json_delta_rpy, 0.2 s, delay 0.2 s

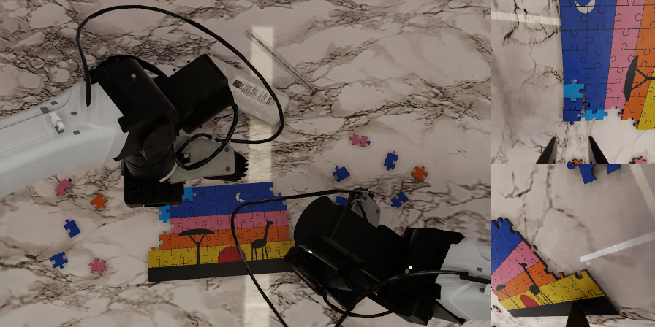R 152 -83 17, 19 44 -88, -54 -70 -47, 0. L 241 95 46, -2 0 -100, -100 -9 3, 27. Camera -2 -4 859, 32 -1 -95, 2 -100 2

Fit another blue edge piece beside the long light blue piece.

{"left": {"position": {"x": -0.6, "y": 4.6, "z": -4.2}, "rotation": {"roll": 0.1, "pitch": -0.5, "yaw": -0.4}, "grip": 0.19}}
